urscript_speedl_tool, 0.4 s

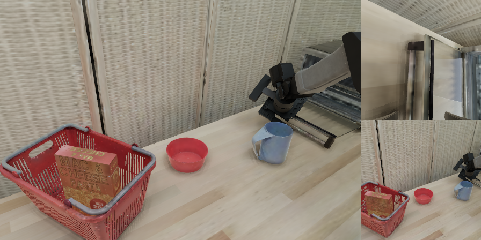R 390 459 789, 28 66 70, 59 -69 41, 74. Camera 497, 1 51 86, 100 -1 0

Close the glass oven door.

speedl(in_tool([-0.025, 0.020, 0.010, -0.02, -0.05, 0.04]), a=5)
rq_move(1)
